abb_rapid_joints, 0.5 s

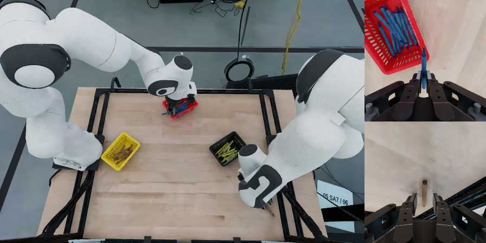R joints 17 15 22 -167 93 147 -41, -226 -352 25, -48 -39 -79, 57 -82 6, 27. L joints 18 9 8 -140 1 138 -32, 181 73 118, -5 20 -98, -99 -17 1, 8. Camera -312 4 1016, 44 1 -90, 1 -100 -1
T_ROB_R: MoveAbsJ [16.8,15.4,22.2,-166.6,92.8,147.4,-40.7], vmax, fine, tool0;
T_ROB_R: g_MoveTo 27.3;
T_ROB_L: MoveAbsJ [18.3,9.3,7.9,-140.2,1.3,137.5,-31.8], vmax, fine, tool0;
T_ROB_L: g_MoveTo 7.6;

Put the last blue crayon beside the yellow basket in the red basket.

T_ROB_R: g_MoveTo 27.2;
T_ROB_L: MoveAbsJ [22.8,24.1,9.8,-122.4,-4.8,131.1,-31.6], vmax, fine, tool0;
T_ROB_L: g_MoveTo 0.1;
